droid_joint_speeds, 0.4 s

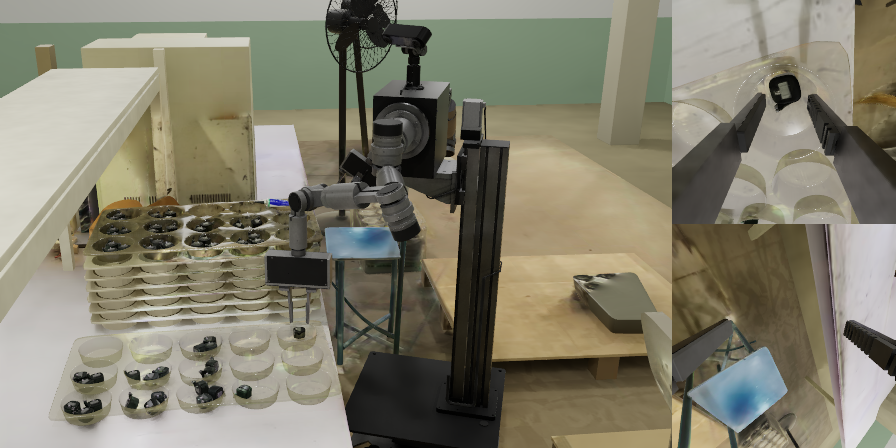R joints 95 -40 -98 -129 36 87 -55, 394 -408 58, 55 -1 -84, 84 -2 55, 92. L joints 0 -16 23 -135 -73 74 52, 257 575 62, 0 0 -100, -99 -12 0, 35. Torso joints 652. Base. Head 59 43. Camera -266 2159 921, 24 -91 -34, -97 -26 0

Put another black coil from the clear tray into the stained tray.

[0.00, 0.00, 0.00, 0.00, 0.00, 0.00, 0.00, 0.00, 0.03, 0.02, 0.08, 0.01, 0.07, -0.09, 0.00, 0.56, 0.000, 0.000, 0.000, 0.000, 0.00, 0.00]
